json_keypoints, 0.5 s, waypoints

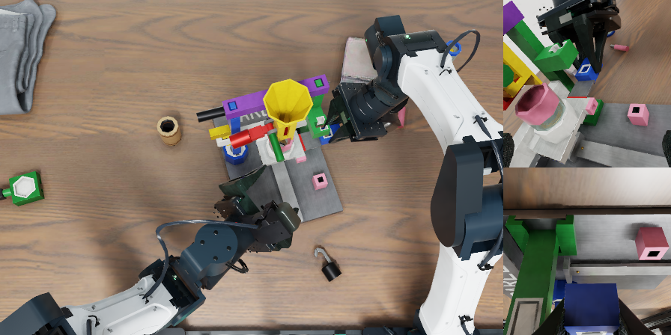R 373 -111 101, -13 47 -87, -96 -28 -1, 26. L 246 -3 151, 74 -63 -25, -66 -58 -48, 90. Camera 22 38 925, 33 0 -95, 0 -100 0
{"right": {"points": [388.3, -167.4, 205.7, 394.7, -104.3, 101.3, 350.6, -117.1, 100.9]}, "left": {"points": [157.9, 72.4, 181.3, 210.0, -35.2, 125.3, 282.5, 28.8, 177.7]}}

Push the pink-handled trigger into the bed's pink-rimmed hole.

{"right": {"points": [387.7, -167.8, 206.5, 401.5, -102.7, 102.5, 345.7, -118.2, 101.5]}, "left": {"points": [157.6, 72.4, 181.0, 208.9, -35.8, 125.0, 282.4, 28.8, 177.5]}}
